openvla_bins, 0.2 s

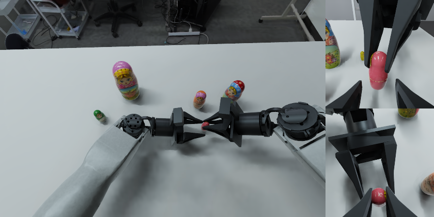R 132 49 482, -74 9 67, 26 -87 41, 17. L 120 64 514, 100 4 9, 0 90 -44, 43. Camera 559, -3 -44 -90

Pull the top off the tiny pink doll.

128 128 128 128 128 128 8 135 127 127 128 130 128 94
